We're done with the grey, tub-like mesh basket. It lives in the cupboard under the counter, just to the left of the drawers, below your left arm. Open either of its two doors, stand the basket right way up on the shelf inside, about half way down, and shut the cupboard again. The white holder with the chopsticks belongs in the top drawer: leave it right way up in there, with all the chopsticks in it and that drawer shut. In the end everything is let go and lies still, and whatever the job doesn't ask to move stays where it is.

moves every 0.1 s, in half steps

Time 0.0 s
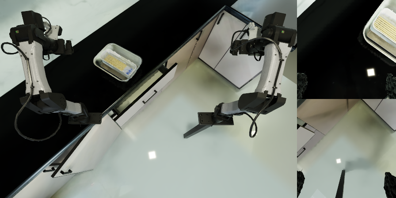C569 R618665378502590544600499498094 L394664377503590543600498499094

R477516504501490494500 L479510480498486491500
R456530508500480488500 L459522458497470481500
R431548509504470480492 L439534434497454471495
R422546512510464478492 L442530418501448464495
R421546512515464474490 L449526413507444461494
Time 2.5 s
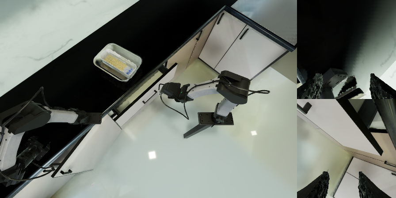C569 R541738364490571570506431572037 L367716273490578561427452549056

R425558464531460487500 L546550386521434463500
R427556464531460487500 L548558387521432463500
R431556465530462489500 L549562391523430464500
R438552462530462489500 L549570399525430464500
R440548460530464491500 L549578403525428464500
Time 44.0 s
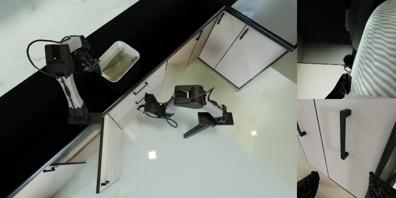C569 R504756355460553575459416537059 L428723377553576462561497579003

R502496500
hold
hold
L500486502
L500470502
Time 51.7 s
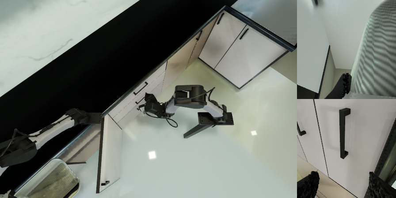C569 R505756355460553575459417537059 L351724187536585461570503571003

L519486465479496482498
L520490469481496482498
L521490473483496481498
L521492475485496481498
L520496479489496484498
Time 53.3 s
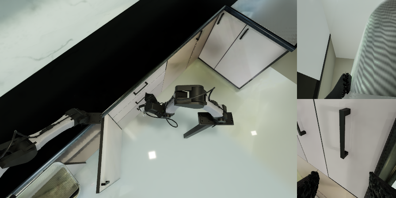C569 R505756355460553575459417537059 L353723182543578454569505572003

L516568466492488500498
L523598455487480504498
L527614452485474505498
L532608461480470508498
L528594469477466512498
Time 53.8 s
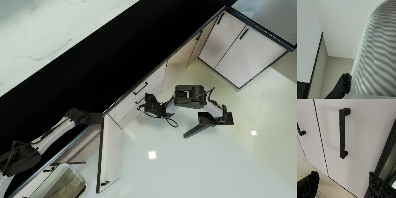C569 R505756355460553575459417537059 L358743177549576457561506579003

L535584488479462514498
L545590508483456513498
L559594533492452511498
L568598551498448510498
L574596571502446509498
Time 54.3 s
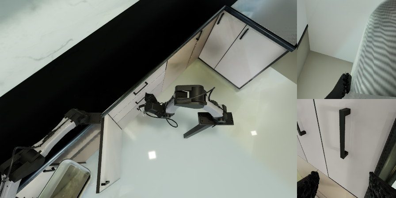C569 R505756355460553575459417537059 L368758180555576465538514591003

L578592584507444507498
L579588600509442508498
L579588610512438510498
L578590629516436511498
L572586638518432514498
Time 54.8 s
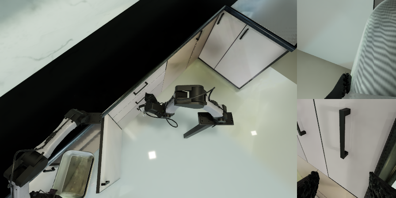C569 R505756355460553575459417537059 L384772195562577486506513599003

L563584650518428514498
L554580659518426514498
L544578667518422514498
L537576674518420514498
L528574676515418515498
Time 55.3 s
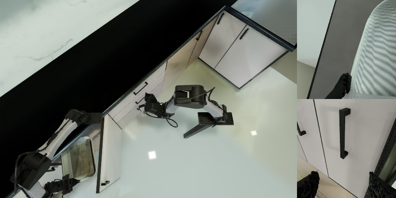C569 R505756355460553575459417537060 L396784220560579516466507594003

L521574679515416515498
L513572681516416513498
L505568680514414513498
L498566683514414513498
L493560688514414513498
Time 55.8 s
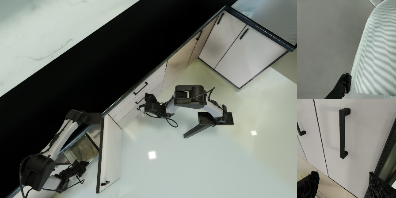C569 R505756355460553575459417537060 L403796249545579541429504571003

L485556687514412513498
L479552685514412515498
L470550682514412515498
L464546679512412514498
L458538679512412514498
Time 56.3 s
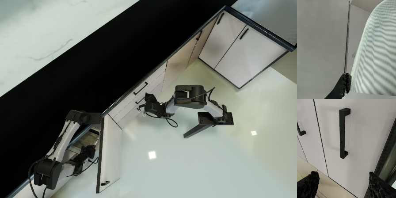C569 R505756355460553575459417537060 L405808280522579557406502534003

L452532678512412514498
L448526671512414514498
L443522662510414514498
L437516649507418516498
L435508640507420516498
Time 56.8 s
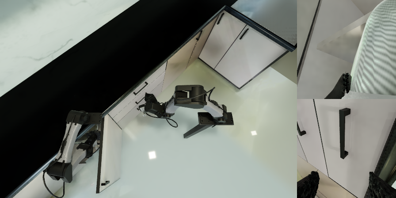C569 R505756355460553575459417537060 L402816310497578562400502493003

L434498624505424515498
L436486614505428515498
L438484594505436515498
L441488578505442515498
L445502543503458515498
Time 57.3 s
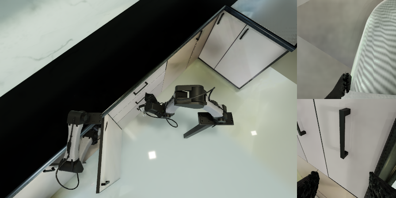C569 R505756355460553575459417537060 L397820330477578558407500463003

L454512516504470513498
L462508495502478511498
L467500490502478509498
L472498489501480506498
L472498487499482506498
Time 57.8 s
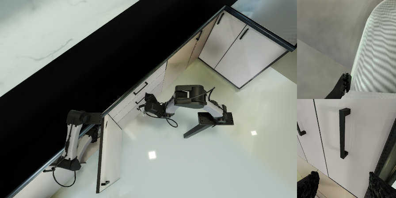C569 R505756355460553575459417537060 L394821333473576559409499460003

L474496487499484506498
L476496485499484506498
L478496488499484506498
L484496489499490506498
L487496492499494506498
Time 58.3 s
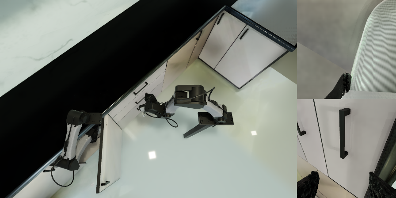C569 R505756355460553575459417537060 L392821332469576557411498454003

L491496494
L494496497
L496494499
L498494500
L500494502
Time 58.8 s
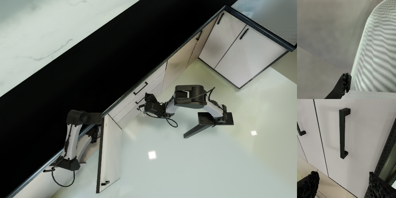C569 R505756355460553575459417537060 L391822331467576556412496453003

L501494504
L501494504
L501494504
L501494504
L503494507
L502494509
L504494511
